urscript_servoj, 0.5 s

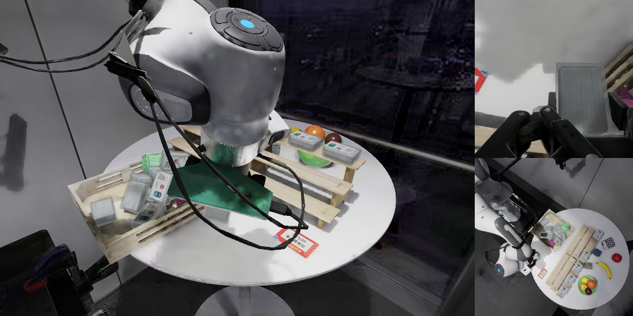R joints -14 2 -15 -136 36 132 -87, 462 -161 128, 17 38 -91, -58 79 21, 51. Camera 200 -490 453, 60 64 -49, 73 -69 -1
servoj([-0.2447, 0.0434, -0.2573, -2.3793, 0.6259, 2.2980, -1.5179])
rq_move(99)

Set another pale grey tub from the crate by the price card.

servoj([-0.3432, 0.1683, -0.2773, -2.3929, 1.1278, 2.2831, -2.2161])
rq_move(218)
